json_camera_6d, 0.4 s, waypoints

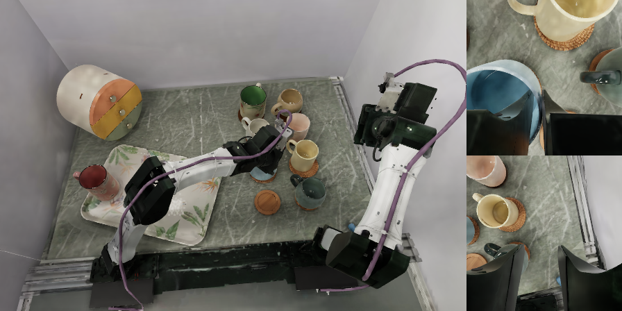R 367 -54 746, 13 -23 96, 99 14 -10, 39. L 142 28 921, 59 -4 81, 70 53 -48, 8. Camera 909, -2 -50 -87
{"right": {"position": [0.367, -0.054, 0.746], "rotation": [0.112, -0.962, -0.248, 0.985, 0.140, -0.097], "gripper": 0.039}, "left": {"position": [0.142, 0.028, 0.921], "rotation": [0.406, -0.849, -0.340, 0.701, 0.527, -0.481], "gripper": 0.008}}

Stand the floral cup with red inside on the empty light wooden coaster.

{"right": {"position": [0.366, -0.054, 0.746], "rotation": [0.113, -0.962, -0.248, 0.985, 0.141, -0.097], "gripper": 0.039}, "left": {"position": [0.141, 0.036, 0.931], "rotation": [0.413, -0.851, -0.324, 0.705, 0.524, -0.478], "gripper": 0.034}}
